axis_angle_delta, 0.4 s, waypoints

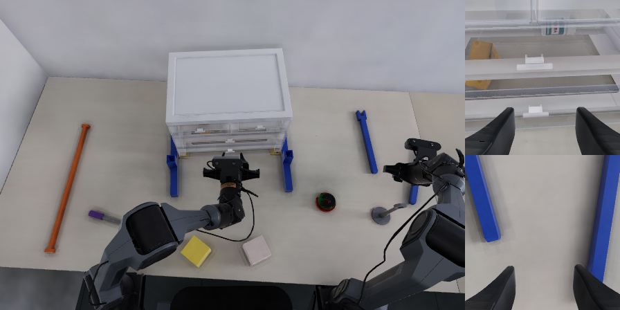R 354 -509 89, 30 -11 -95, -18 -98 6, 45. L 384 13 94, 90 1 -43, 2 -100 2, 47. Camera 10 -6 937, 41 2 -91, 5 -100 0

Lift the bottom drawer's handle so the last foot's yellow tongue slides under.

right position: -2.7 -3.8 -1.3; rotation: 0.49 0.46 -0.74 9.8; gripper: 4.4
left position: -1.1 0.9 -2.7; rotation: 0.13 0.97 0.22 4.4; gripper: 4.8
